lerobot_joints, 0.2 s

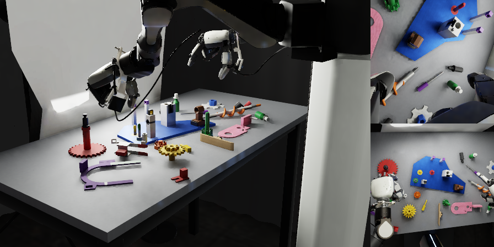R joints -22 -38 45 14 19 -80, 446 -150 200, 22 31 -92, 85 39 34, 98, tips -6 -134 79, -5 -8 88, -23 -74 14, -41 -74 7, -58 -73 -5. L joints 32 -36 42 90 40 -68, 434 258 154, 21 -55 -81, 92 38 -2, 43, tips 12 -105 79, 12 -38 80, 18 -72 14, 35 -73 4, 53 -71 -3. Camera -527 1046 492, 64 -71 -31, -74 -67 0
{"right_j1.pos": -21.5, "right_j2.pos": -38.1, "right_j3.pos": 44.8, "right_j4.pos": 14.2, "right_j5.pos": 18.7, "right_j6.pos": -80.1, "right_grip.pos": 100, "right_thumb_x.pos": -6.5, "right_thumb_y.pos": -133.9, "right_thumb_z.pos": 78.8, "right_index_x.pos": -4.7, "right_index_y.pos": -8.2, "right_index_z.pos": 87.7, "right_middle_x.pos": -23.1, "right_middle_y.pos": -74.3, "right_middle_z.pos": 14.5, "right_ring_x.pos": -40.8, "right_ring_y.pos": -74.2, "right_ring_z.pos": 7.4, "right_little_x.pos": -58.0, "right_little_y.pos": -72.7, "right_little_z.pos": -4.9, "left_j1.pos": 32.4, "left_j2.pos": -36.0, "left_j3.pos": 42.1, "left_j4.pos": 90.4, "left_j5.pos": 40.0, "left_j6.pos": -68.4, "left_grip.pos": 46, "left_thumb_x.pos": 11.7, "left_thumb_y.pos": -104.9, "left_thumb_z.pos": 79.1, "left_index_x.pos": 12.2, "left_index_y.pos": -37.7, "left_index_z.pos": 79.7, "left_middle_x.pos": 18.3, "left_middle_y.pos": -72.4, "left_middle_z.pos": 14.1, "left_ring_x.pos": 35.2, "left_ring_y.pos": -72.8, "left_ring_z.pos": 4.2, "left_little_x.pos": 52.6, "left_little_y.pos": -71.4, "left_little_z.pos": -3.1}

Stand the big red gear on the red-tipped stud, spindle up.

{"right_j1.pos": -20.7, "right_j2.pos": -38.2, "right_j3.pos": 44.7, "right_j4.pos": 15.5, "right_j5.pos": 17.9, "right_j6.pos": -81.4, "right_grip.pos": 100, "right_thumb_x.pos": -6.5, "right_thumb_y.pos": -133.9, "right_thumb_z.pos": 78.8, "right_index_x.pos": -4.7, "right_index_y.pos": -8.2, "right_index_z.pos": 87.7, "right_middle_x.pos": -23.1, "right_middle_y.pos": -74.3, "right_middle_z.pos": 14.5, "right_ring_x.pos": -40.8, "right_ring_y.pos": -74.2, "right_ring_z.pos": 7.4, "right_little_x.pos": -58.0, "right_little_y.pos": -72.7, "right_little_z.pos": -4.9, "left_j1.pos": 34.8, "left_j2.pos": -37.7, "left_j3.pos": 49.2, "left_j4.pos": 91.9, "left_j5.pos": 38.1, "left_j6.pos": -73.7, "left_grip.pos": 43, "left_thumb_x.pos": 11.6, "left_thumb_y.pos": -105.4, "left_thumb_z.pos": 79.1, "left_index_x.pos": 12.1, "left_index_y.pos": -37.2, "left_index_z.pos": 79.8, "left_middle_x.pos": 18.3, "left_middle_y.pos": -72.4, "left_middle_z.pos": 14.1, "left_ring_x.pos": 35.2, "left_ring_y.pos": -72.8, "left_ring_z.pos": 4.2, "left_little_x.pos": 52.6, "left_little_y.pos": -71.4, "left_little_z.pos": -3.1}
